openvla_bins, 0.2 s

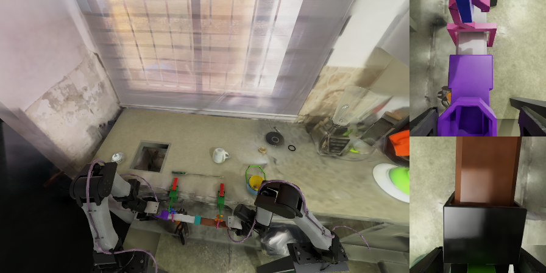R 173 485 951, -34 54 77, 6 -81 59, 50. L -248 397 920, 58 57 58, -13 77 -62, 57. Camera 875, 0 -64 -77

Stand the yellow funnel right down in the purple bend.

129 127 126 129 128 128 144 127 126 127 127 128 128 164
